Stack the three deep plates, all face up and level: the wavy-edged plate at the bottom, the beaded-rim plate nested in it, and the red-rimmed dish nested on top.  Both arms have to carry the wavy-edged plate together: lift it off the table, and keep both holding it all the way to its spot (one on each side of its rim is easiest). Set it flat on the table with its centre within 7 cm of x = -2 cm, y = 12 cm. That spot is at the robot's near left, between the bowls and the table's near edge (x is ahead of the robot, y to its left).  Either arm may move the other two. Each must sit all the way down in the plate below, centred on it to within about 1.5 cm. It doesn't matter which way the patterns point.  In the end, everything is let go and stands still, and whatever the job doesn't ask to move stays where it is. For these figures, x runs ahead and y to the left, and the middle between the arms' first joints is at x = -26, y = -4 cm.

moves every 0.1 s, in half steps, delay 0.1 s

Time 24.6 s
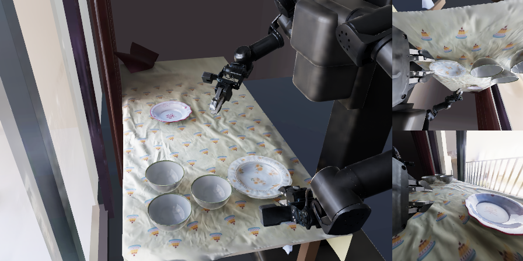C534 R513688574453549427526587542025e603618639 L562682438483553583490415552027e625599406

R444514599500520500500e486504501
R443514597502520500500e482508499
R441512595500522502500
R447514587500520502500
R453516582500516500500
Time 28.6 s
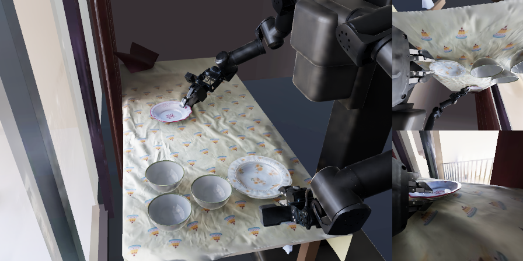C534 R481702601434547441535588532018e583626634 L562682438483553583490415552027e625599406

hold
hold
hold
hold
R500500498500500500485
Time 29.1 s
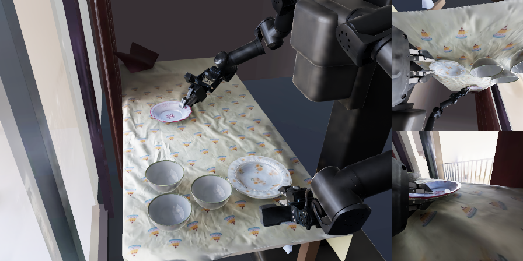C534 R481702601434547441535588531014e582626633 L562682438483553583490415552027e625599406

R500500498500500500485
R500500498500500500493
R500498498500500500495
R500498498500500500495
R500498498500500500495
R500494500
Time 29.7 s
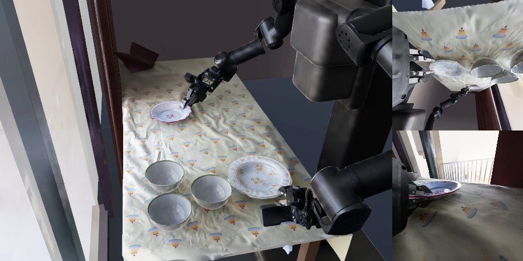C534 R481702600435548441535588532006e583626633 L562682438483553583490415552027e625599406

R500488500
R502472498
R500456496
R504444492
R509438488
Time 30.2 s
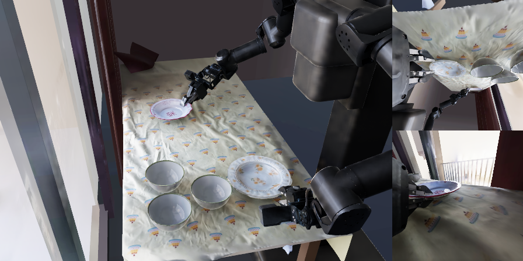C534 R482695599435548441536588532006e586625635 L562682438483553583490415552027e625599406

R511450491
R508464494
R502482498e514502497
R498490500e506506494
R496494500
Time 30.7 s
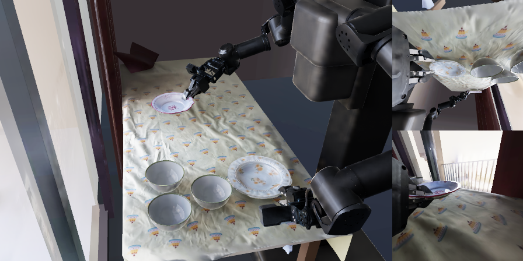C534 R484689597435548441536588532006e591624636 L562682438483553583490415552027e625599406

R494492502
R494492502
R494492502
R494492502
R494492502
R496494500
R498496500
hold
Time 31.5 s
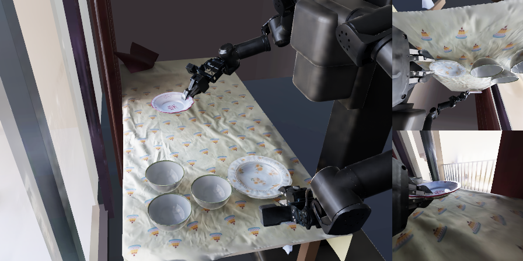C534 R483688597435548441536588532006e592624636 L562682438483553583490415552027e625599406

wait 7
R507500490500498500495
R515500481500496500495
R532502458500490500495
R547506443500486500495
R560506425500482498495
R567506420500480498495
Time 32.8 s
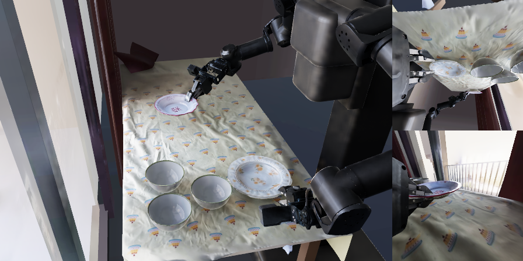C534 R490687587439547436531588535006e595624635 L562682438483553583490415552027e625599406

R569506416500478498495
R567506414500478498495
R567504414500478498495
R567504414500478498495
R567506414500478498495e517514477
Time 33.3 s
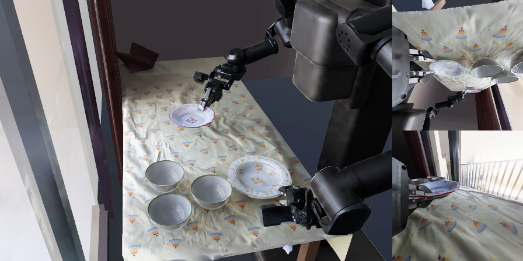C534 R506687566453547426524588541006e600626633 L562682438483553583490415552027e625599406

R565504411498478498495e515518475
R563502409498480498495
R561500409500480500495
R561498407498478500495
R561498407498478500495
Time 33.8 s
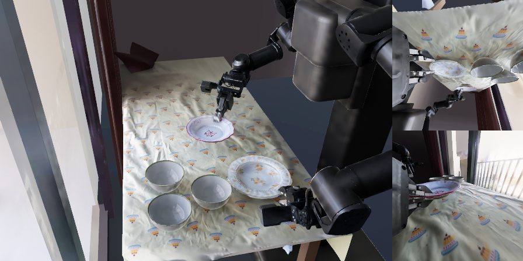C534 R521688544468547418517588544006e602629627 L562682438483553583490415552027e625599406

R559500409498480500495
R561498407498480498495
R561498405500480498495
R561496405498480500495
R561496403498480500495
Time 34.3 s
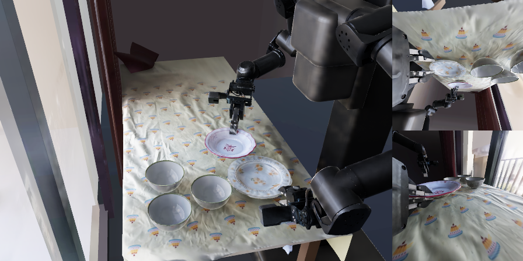C534 R536688523482548414509588547006e602634620 L562682438483553583490415552027e625599406

R561498405498478500495
R555500409500482500495
R551506417502486500495e501522448
R546514430504492498495
R541520442506494496495
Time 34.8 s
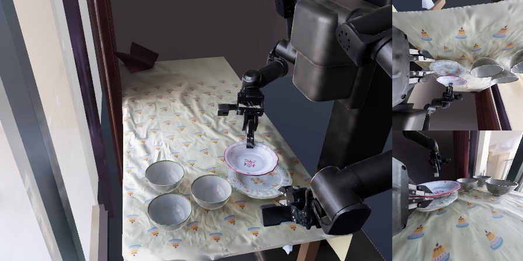C534 R548690503494550413503587550006e601638610 L562682438483553583490415552027e625599406

R530524460508498498495
R522522469508500498495
R515516483e490502499
R511510491e483500509
R506508498
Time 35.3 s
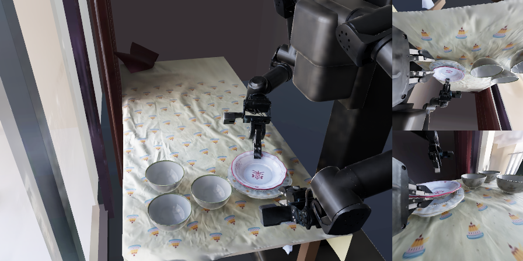C534 R552694497495554416504584554006e602640606 L562682438483553583490415552027e625599406

R506504498
R506502496
R506502498
R506502498
R504502498
R504502498
R504502498
R504502498
R506500496
R504500498
hold
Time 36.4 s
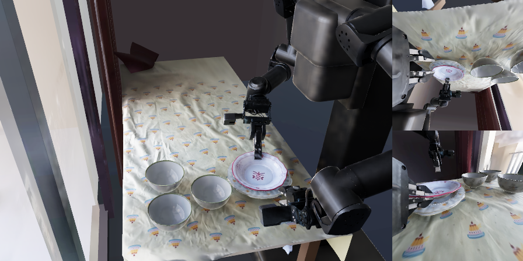C534 R553694497495554416503584554006e600640606 L562682438483553583490415552027e625599406

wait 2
R502504498
R502508498
R502510498
R502510498
R502502498502500500514e487500509
R500496496502500500509e485500511
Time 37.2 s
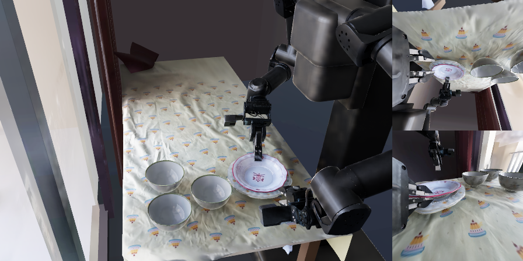C534 R553696496495554416504584554007e600640606 L562682438483553583490415552027e625599406

R500494496504498502512
R500498498508498500506
R500498500514500499505
R500500498518500499500
R502498500526500499500
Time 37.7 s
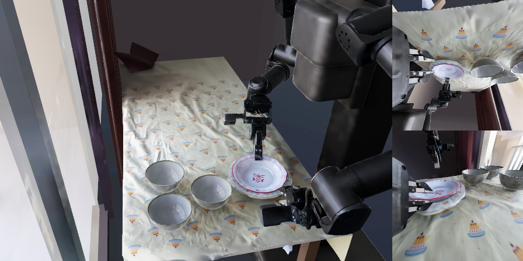C534 R553696497496563422504578562020e598640606 L562682438483553583490415552027e625599406

R502498502532498500500
R502490504526498499500e484504491
R499490510522500499500e480502501
R499496520514500501500
R501496522
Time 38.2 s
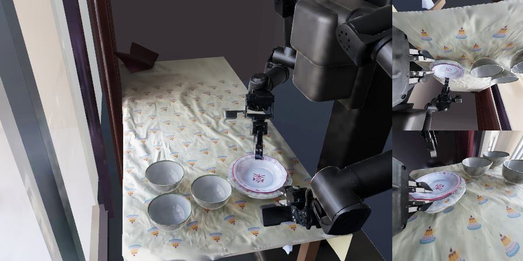C534 R553694499497578437505563578020e597641605 L562682438483553583490415552027e625599406

R502502528
R502504530
R504486538
R505468550
R505450560504500500507e507476556
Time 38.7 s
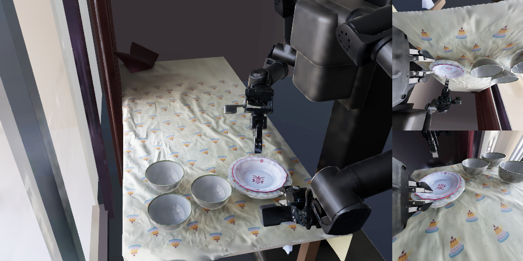C534 R553690506496578437505563577020e598638611 L562682438483553583490415552027e625599406

R504440566504500500507
R503448558504500502507
R503462548
R504484528
R501500514
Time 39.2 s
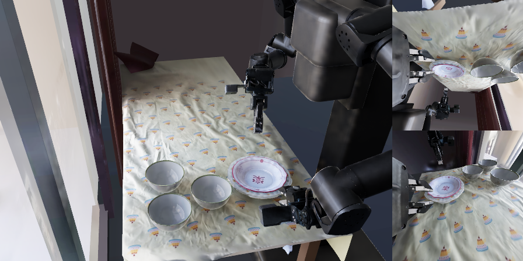C534 R554678517496578438504562578028e599634621 L562682438483553583490415552027e625599406

R502506506
R500506506
R500506506
R500506506
R500506506
R500506506
R502504504
R502504502
hold
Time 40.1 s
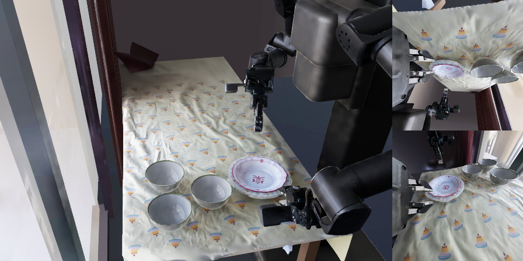C534 R554678518496579438504562579028e599633622 L562682438483553583490415552027e625599406

hold
hold
hold
hold
hold
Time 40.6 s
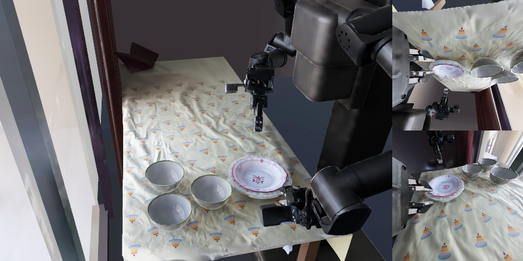C534 R554678518496579439504562579028e599633622 L562682438483553583490415552027e625599406

hold
hold
hold
hold
hold
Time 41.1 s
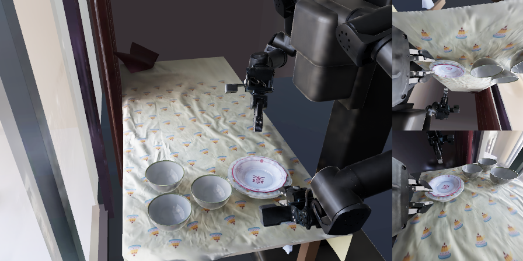C534 R554678518496579439504562579028e599633622 L562682438483553583490415552027e625599406

done
